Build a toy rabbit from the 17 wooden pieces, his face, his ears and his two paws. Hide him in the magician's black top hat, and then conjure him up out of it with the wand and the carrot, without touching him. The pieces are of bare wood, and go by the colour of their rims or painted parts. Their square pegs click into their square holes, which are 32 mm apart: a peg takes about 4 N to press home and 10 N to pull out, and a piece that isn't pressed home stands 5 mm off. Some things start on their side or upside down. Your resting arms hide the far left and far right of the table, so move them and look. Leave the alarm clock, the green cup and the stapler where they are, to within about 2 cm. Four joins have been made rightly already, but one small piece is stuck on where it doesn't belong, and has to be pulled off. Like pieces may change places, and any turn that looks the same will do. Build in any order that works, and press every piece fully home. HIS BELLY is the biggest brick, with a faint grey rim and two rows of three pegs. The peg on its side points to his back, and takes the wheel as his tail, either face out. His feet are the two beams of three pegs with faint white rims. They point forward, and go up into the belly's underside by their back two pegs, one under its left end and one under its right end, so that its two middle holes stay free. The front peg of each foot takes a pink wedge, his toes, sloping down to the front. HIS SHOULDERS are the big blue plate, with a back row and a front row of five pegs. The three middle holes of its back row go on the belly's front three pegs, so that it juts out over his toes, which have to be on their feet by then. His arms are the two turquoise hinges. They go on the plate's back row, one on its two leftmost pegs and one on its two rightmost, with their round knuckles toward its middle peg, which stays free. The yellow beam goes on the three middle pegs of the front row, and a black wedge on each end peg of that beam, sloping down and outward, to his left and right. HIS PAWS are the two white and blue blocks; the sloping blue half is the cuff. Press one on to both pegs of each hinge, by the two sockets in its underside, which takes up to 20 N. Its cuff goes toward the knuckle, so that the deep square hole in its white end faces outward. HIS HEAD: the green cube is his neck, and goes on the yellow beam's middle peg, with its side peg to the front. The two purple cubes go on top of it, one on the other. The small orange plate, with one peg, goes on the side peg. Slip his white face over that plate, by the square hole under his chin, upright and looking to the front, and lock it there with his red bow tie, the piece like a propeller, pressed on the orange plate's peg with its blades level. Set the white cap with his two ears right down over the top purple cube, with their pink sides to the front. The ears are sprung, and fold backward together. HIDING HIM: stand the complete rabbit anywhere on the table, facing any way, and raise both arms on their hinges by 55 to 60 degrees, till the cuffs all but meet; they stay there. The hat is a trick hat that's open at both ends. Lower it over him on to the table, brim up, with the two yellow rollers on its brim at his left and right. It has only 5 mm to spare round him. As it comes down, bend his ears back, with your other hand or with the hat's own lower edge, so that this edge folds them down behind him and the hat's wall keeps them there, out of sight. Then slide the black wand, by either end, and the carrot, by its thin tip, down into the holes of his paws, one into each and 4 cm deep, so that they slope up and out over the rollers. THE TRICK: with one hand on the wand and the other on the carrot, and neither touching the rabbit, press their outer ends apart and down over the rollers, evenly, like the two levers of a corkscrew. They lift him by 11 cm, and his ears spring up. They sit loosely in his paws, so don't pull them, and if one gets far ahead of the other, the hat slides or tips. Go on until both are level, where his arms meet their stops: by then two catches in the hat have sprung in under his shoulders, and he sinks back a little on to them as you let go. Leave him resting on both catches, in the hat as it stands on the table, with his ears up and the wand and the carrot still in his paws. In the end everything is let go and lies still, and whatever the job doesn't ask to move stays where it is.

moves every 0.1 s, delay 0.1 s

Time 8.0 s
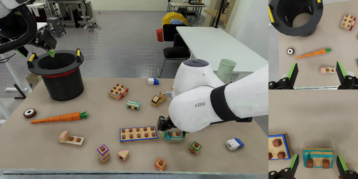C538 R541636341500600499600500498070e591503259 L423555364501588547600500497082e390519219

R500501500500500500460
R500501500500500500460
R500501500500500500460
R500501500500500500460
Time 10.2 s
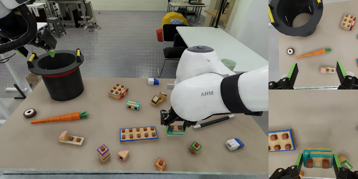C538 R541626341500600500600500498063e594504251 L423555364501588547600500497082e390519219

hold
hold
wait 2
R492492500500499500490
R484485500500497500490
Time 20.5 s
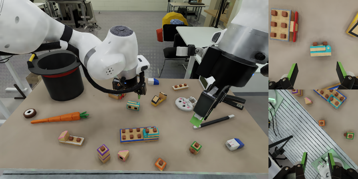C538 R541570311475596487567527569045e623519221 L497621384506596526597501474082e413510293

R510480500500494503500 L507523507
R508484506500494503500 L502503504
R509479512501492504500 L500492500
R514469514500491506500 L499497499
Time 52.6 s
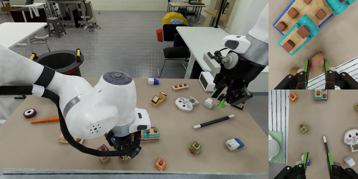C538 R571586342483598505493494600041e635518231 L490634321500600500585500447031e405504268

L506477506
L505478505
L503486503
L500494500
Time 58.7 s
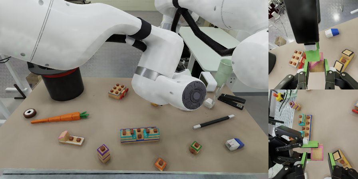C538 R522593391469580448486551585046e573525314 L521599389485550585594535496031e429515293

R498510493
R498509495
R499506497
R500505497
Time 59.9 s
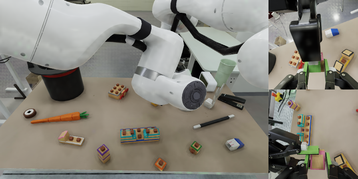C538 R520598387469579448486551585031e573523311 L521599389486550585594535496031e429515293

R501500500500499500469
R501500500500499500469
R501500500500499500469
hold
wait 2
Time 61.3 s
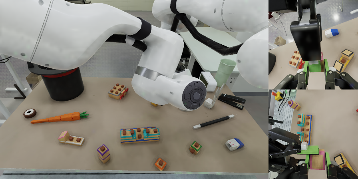C538 R520598387470580448485550585031e573523311 L521599389486550585594535496037e428515293

L500499499500500500506
R497501499 L501499499
R498500499
R498500500
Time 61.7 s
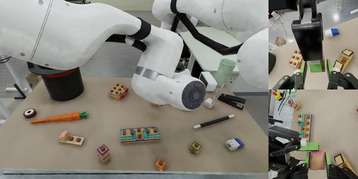C538 R520598387470580447485551585031e573523311 L521599389486550585594535496043e428515293

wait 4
L501498497
L501496494
L502493489
L501492486
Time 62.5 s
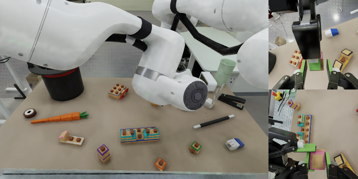C538 R520598387469580448486551585031e573523311 L522597386486550585594534496043e428515291

L501492485
L501492486
L501496492
L500500498
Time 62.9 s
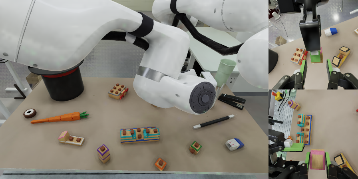C538 R520598387469580448486550585031e573523311 L523594381486550586594534496043e427513289

L499502501
hold
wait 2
R511493497503500499490
R522486494505499498490
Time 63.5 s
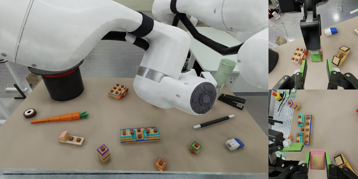C538 R521598387470580449486550586031e575521309 L522594381485550585594535496043e427513289

R534477490507497498490
R538476489508497497490
R537482494507497497490
R533486501507497497490
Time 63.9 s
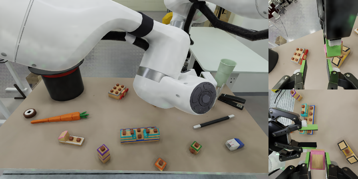C538 R536587384474586457485540590031e582514301 L522594381485550585594535496043e427513289

R530490506506498497490
R530493512506498497490
R530494516506497498490
R530497519505497497490
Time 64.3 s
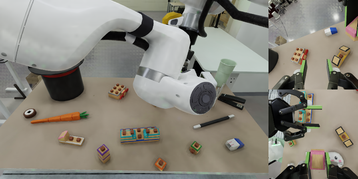C538 R548584388478591464483533593031e586511297 L522594381486550585594535496043e427513289

R527501522506497497490
R525503525506497497490
R524505525506498497490
R520511526505497497490
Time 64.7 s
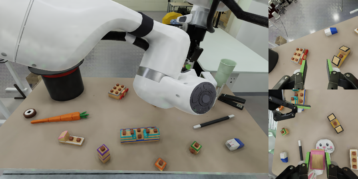C538 R559585398483594471481525595031e587512299 L522594381486550585594535496043e427513289

R515516526506497497490
R514520526505497497490
R510523524506497497490
R506525523506497497490
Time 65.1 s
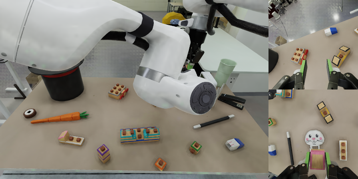C538 R565592408488597479478518596031e585514304 L522594381486550585594535496043e427513289

R503527521506498496490
R500529519505498496490
R498529519505497497490
R498529518506497497490
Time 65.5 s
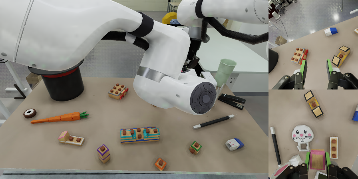C538 R565603415492599486477512596031e582517307 L522594381486550585594535496043e427513289

R499530518506497497490
R498529516505497497490
R497527515505498497490
R498518511503498497490
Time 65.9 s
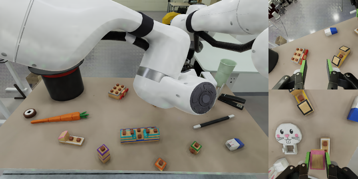C538 R564617423497600494473505596031e579520311 L522594381486550585594535496043e427513289

R500514506502499498490
R501513505502499499490
R500516505
R499514503501499499490
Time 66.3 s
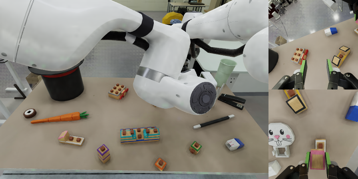C538 R564623425499600497472503596031e577522312 L522594381486550585594535496043e427513289

R499509504501499499490
R500507503
R500508502501499499490
R500508503
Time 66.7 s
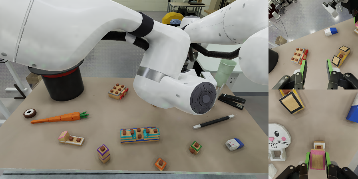C538 R563626426500600498472502596031e576524313 L522594381486550585594535496043e427513289

R500507503
R501506503501499499490
R500503502
hold
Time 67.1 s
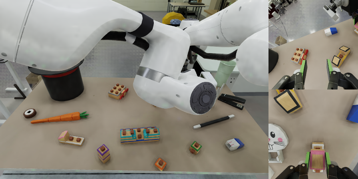C538 R563628427501600500471500596031e576524314 L522594381486550585594535496043e427513289

hold
hold
hold
hold
hold
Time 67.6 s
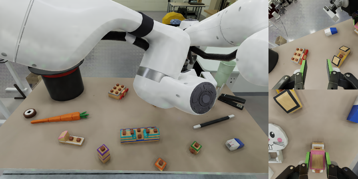C538 R563629427501600500471501596031e575524314 L522594381486550585594535496043e427513289

R500501501
R500502501501500499490
R500503501
R499503500
R500502500
R500502501
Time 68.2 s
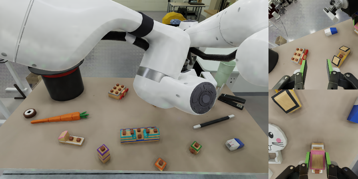C538 R563629427502600501470500596031e575524314 L522594381486550585594535496043e427513289

R500503501
R500503501
R500503500
R500502500
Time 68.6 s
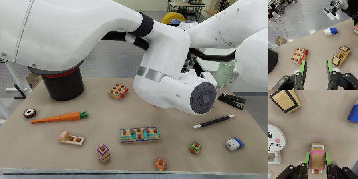C538 R564630427502600501471500596031e575525314 L522594381486550585594535496043e427513289

R499503500
R499504500
R500504500
R500502501
R500503500
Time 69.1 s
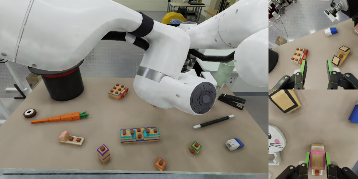C538 R564631427503600501471500596031e575525315 L522594381486550585594535496043e427513289

R499505499499500500490
R500508498
R500508498
R500509497
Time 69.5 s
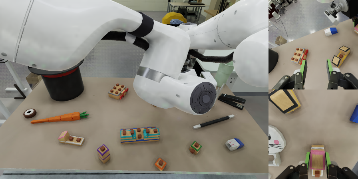C538 R564633427503600500471501596031e575525315 L522594381486550585594535496043e427513289

R501509497499500500490
R501510497
R501512496498500500490
R501512496
R500511496
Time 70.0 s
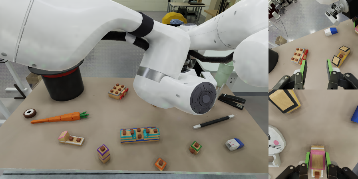C538 R564633427502600500471501596031e575525315 L522594381486550585594535496043e427513289

R500511496
R500511496
R500511496
R500511496
R500511496
R500511496
R500511496
R500511496
R500511496
R500511496
R500511496
R500505498 L489494494498496496506
R501500500500500500490 L477489488495491492506
R501500500500500500514 L468485483494489491500
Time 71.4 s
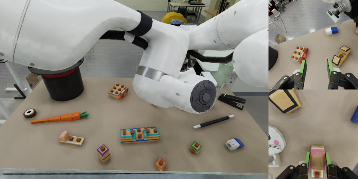C538 R564633427503600499471501596031e575526315 L518592379483553583596529501049e425512286

R500500500500500500509 L468487482494489491500
R500500500500500500509 L477495486495492494500
L476498487496491494500
L471501485496489493500
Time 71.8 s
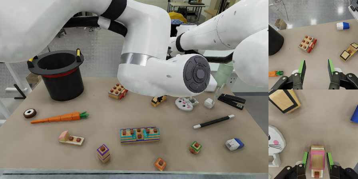C538 R564633427502600500471501596040e575526315 L508588374477561576597518514049e417507278

L473501486496491494500
R500492500 L474501485496491494500
R500484500 L472505484496489493500
R500482499 L474505486496490494500
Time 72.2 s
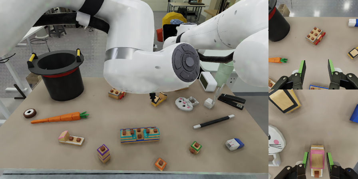C538 R563630427502600500470501596040e576525315 L495589368471567568595511529049e412505272

R504481499500500500509 L475504486497490494500
R507479500500500500509 L472506485496488494500
R507479499500500500508 L474507486497490495500
R514478499 L475505486497490495500
